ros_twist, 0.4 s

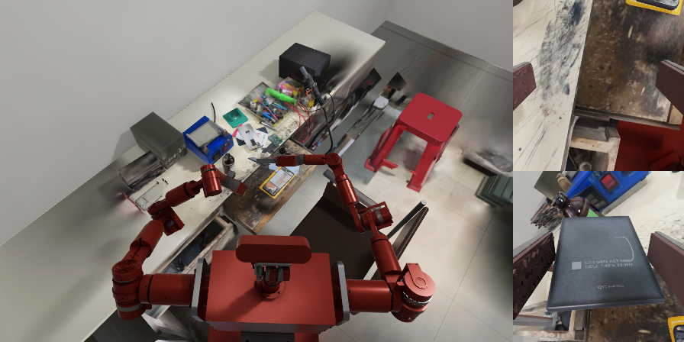R 581 25 102, 20 92 -34, 58 -39 -71, 65. L 462 145 56, 29 -21 -94, -45 -89 6, 89. Camera -166 29 1185, 54 2 -84, 3 -100 0

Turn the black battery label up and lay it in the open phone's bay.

right_twist: {linear: {x: -0.017, y: -0.045, z: 0.028}, angular: {x: 0.35, y: 0.82, z: -0.12}}
right_gripper: {position: 0.024}
left_twist: {linear: {x: 0.061, y: -0.076, z: 0.058}, angular: {x: -0.26, y: -0.65, z: -0.95}}
left_gripper: {position: 0.087}
